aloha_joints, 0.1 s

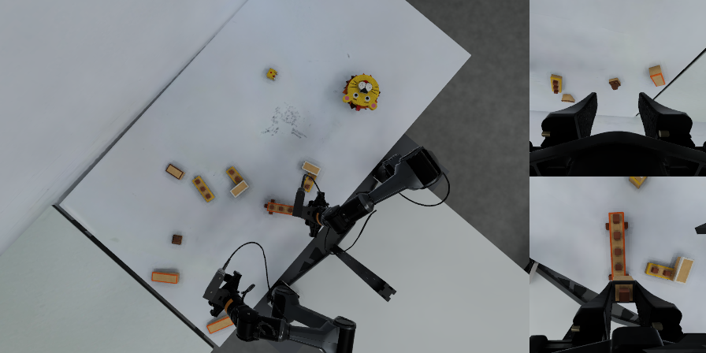R joints 74 92 -64 -16 57 53, 132 8 99, 19 12 -97, 51 -86 0, 31. L joints 31 48 -40 -17 53 28, 213 366 168, 56 10 -82, -18 98 -1, 54. Camera 284 52 1340, 3 -3 -100, -75 -66 0
[0.537, 0.836, -0.704, -0.304, 0.927, 0.490, 0.54, 1.299, 1.598, -1.123, -0.272, 1.001, 0.925, 0.31]

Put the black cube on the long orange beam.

[0.537, 0.836, -0.704, -0.304, 0.927, 0.490, 0.55, 1.319, 1.595, -1.099, -0.301, 0.976, 0.958, 0.00]
